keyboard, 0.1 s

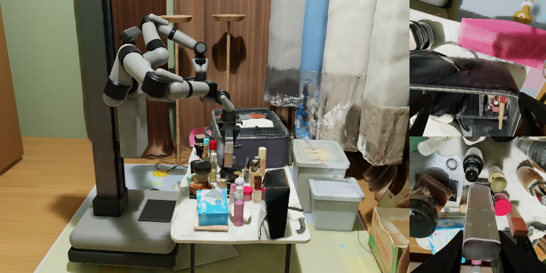R 99 615 1615, 1 99 -13, 100 0 9, 36. L -19 569 2166, 0 100 0, -15 0 99, 90. Camera 829, 0 34 94, 100 0 0

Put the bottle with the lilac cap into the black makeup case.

R> d3 r20 w7 q6 l1 x6 L> a1 w1
